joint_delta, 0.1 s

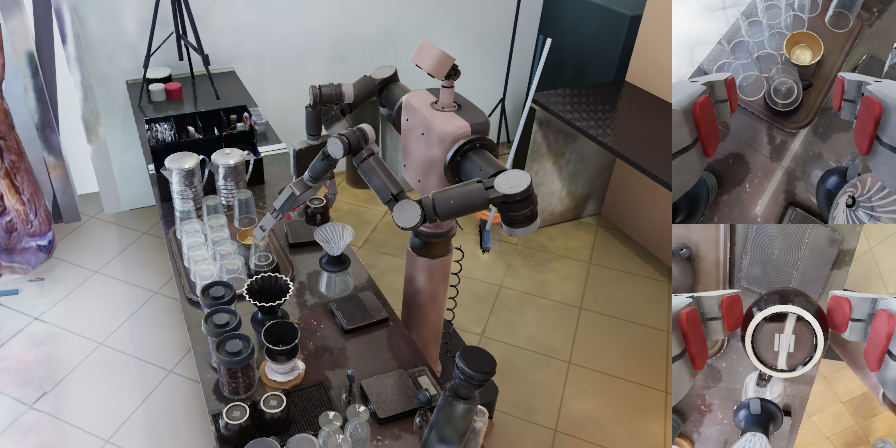R joints -18 110 -151 74 60 -121 -18, 359 -165 149, 0 -7 -100, -99 -15 2, 71. L joints -159 -109 136 -69 -42 89 -6, 535 -10 227, 31 -50 -81, -87 -50 -2, 106. Camera 883 1471 1266, -29 -77 -56, -94 35 0

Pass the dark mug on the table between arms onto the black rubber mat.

R510520475483509516548447 L503499502498501500498500
